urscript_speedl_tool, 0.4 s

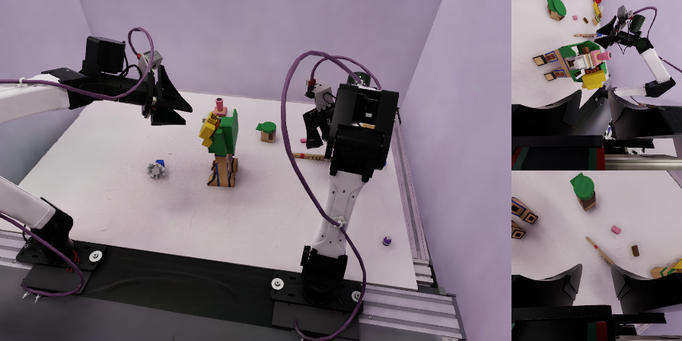R 179 621 746, -44 71 55, 79 1 62, 60. L -171 466 656, 87 38 31, 47 -83 -31, 56. Camera 727, 0 71 70, 100 0 0

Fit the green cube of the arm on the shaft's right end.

speedl(in_tool([-0.010, 0.097, -0.035, -0.58, 0.07, 0.38]), a=5) # right
rq_move(90) # right
speedl(in_tool([-0.017, 0.069, 0.003, 0.45, 0.16, 0.50]), a=5) # left
rq_move(103) # left
